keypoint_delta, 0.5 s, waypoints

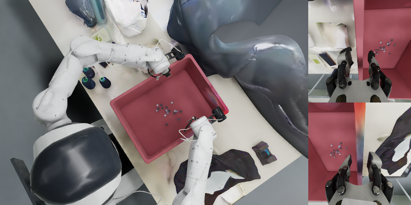R 236 1262 66, 18 98 11, 54 0 -84, 47. L 48 1260 371, 18 98 11, 52 0 -86, 46. Camera 1477, -1 99 15, 100 1 0

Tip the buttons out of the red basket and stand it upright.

R500530501503501493494501503 L501531498496500506501500495
